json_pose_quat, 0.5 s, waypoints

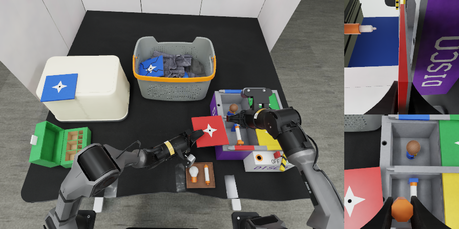R 334 -268 258, 53 2 -85, 3 -100 0, 17. L 319 -131 147, 49 -87 -6, 0 7 -100, 7. Camera -4 -7 857, 50 -2 -87, 1 -100 2
{"right": {"position": [0.334, -0.268, 0.258], "rotation": [0.006, -0.962, -0.016, -0.274], "gripper": 0.017}, "left": {"position": [0.319, -0.131, 0.147], "rotation": [0.186, -0.175, 0.706, -0.660], "gripper": 0.007}}

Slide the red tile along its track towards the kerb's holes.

{"right": {"rotation": [0.006, -0.962, -0.016, -0.273], "gripper": 0.000}, "left": {"position": [0.320, -0.132, 0.127], "rotation": [0.181, -0.177, 0.705, -0.662], "gripper": 0.000}}
